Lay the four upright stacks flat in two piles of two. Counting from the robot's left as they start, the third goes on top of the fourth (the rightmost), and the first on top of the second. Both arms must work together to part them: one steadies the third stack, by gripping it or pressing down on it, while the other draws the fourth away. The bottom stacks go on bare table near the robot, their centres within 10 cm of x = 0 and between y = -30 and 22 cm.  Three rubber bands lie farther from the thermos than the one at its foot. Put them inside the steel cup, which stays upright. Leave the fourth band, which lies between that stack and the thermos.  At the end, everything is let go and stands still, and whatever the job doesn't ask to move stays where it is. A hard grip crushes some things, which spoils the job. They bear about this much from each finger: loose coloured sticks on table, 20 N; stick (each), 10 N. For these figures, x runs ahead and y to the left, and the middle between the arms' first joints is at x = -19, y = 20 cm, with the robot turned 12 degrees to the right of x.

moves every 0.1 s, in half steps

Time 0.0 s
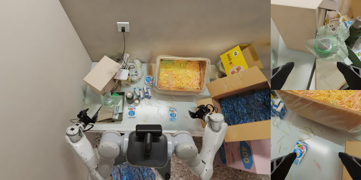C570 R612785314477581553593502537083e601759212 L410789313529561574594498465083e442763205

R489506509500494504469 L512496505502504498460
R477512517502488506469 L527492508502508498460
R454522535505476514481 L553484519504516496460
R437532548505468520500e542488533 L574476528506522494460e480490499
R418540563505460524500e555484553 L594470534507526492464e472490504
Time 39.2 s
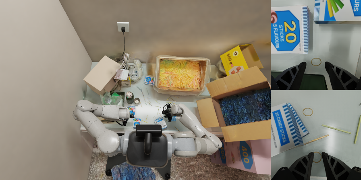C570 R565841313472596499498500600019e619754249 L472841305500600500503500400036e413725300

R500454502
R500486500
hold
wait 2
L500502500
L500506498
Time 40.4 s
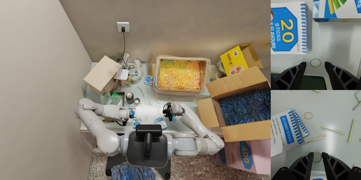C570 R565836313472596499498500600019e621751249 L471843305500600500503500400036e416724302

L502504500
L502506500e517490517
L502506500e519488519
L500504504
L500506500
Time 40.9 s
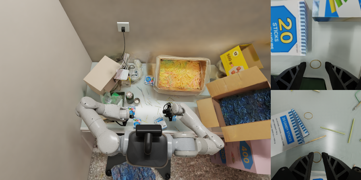C570 R565836313472596499498500600019e621751249 L471844305500600500503500400036e418723304

L502506500
L500500500
hold
L500498500
hold
L500500500500500500474
L500502500500500500474
L500502500500500500485
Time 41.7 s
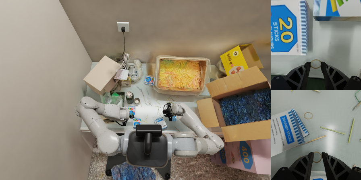C570 R565836313472596499498500600019e621751249 L471844305500600500503500400020e418722304

L502502500500500500491
L502494500500500500492e513484513
L500488500500500500492e513478515
L500460500
L502436498
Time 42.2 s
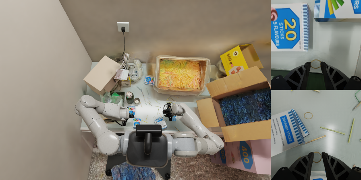C570 R565836313472596499498500600019e621751249 L471841305500600500503500400020e419718306

L504456500
L504486498
hold
hold
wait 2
R489498511
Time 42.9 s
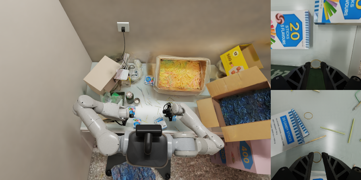C570 R565836313472596499498500600019e620752250 L471835305500600500503500400020e417715305

R479496521500502502490
R458494541500508504490
R445492551500510506490 Le517484513
R420486561503512510490 Le521480517
R410484566503514510490
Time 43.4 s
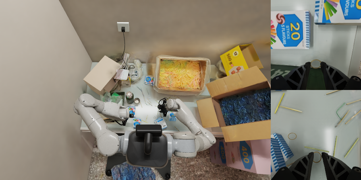C570 R551833324467594502506500600019e612761257 L471835305500600500503500400020e419713306

R397480558503514512490
R393480553503516514490
R389482547503516514490 Le519484515
R391482547503516512490 Le521482517
R393482547503516512490 L498500504
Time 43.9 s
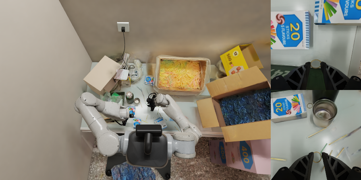C570 R526829335458590508519500598019e597770266 L471835305500600500503500400020e421711308

R393484547505516514490
R404496540503512512490
R418508533500510508490
R439524526500508504490e430518504 Le517486511
R453534517e438516498 Le517486511
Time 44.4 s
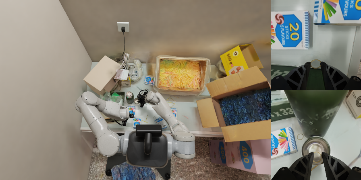C570 R502830345451586515530500596019e578776271 L471835305500600500503500400019e423710309

R468536506
R480530507
R488522505
R492514504
R496506504502500500514
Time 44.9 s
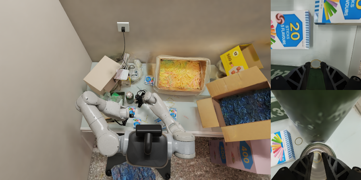C570 R498836346451586515530501595020e572777271 L471835305500600500503500400019e423709309

R498500502502500500507
R504492500 Le510490507
R508486498 Le512490507
R520474495e509504487
R530464494e515504483
